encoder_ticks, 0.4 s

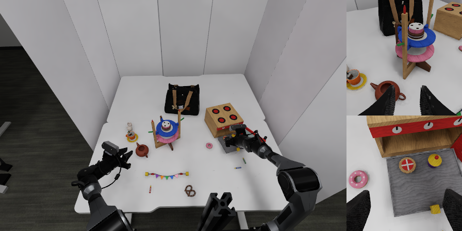R joints 5 99 -60 -10 15 9, 446 -248 139, 64 8 -76, 12 -99 0, 79. L joints 39 65 -38 -75 63 107, 303 305 255, 77 -46 -44, -51 -86 -1, 26. Camera -129 78 961, 68 1 -73, 0 -100 -2
2101,3177,1360,1935,2216,2153,79,2488,2792,1619,1190,2770,3262,26

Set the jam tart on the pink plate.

2031,3192,1421,1836,2023,2164,80,2488,2792,1619,1190,2770,3262,27
